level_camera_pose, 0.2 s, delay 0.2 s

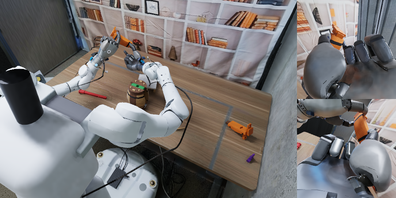R -130 664 1040, -62 -56 55, 53 -81 -24, 63, tips -69 -127 233, -67 -204 232, -28 -136 138, -7 -141 132, 7 -152 120. L -207 605 1087, -1 -27 96, 54 -81 -22, 41, tips -68 142 222, -69 196 222, -32 148 126, -15 158 120, 5 162 111. Camera 965, 0 73 68, 100 0 0
R467666510438444555553419476063t500500500i500500500m500500500r500500500l500500500 L448651522499473596554419478041t500500500i500500500m500500500r500500500l500500500

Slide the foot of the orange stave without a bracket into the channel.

R465663513438443554554419477066 L448651521499472596553419477000
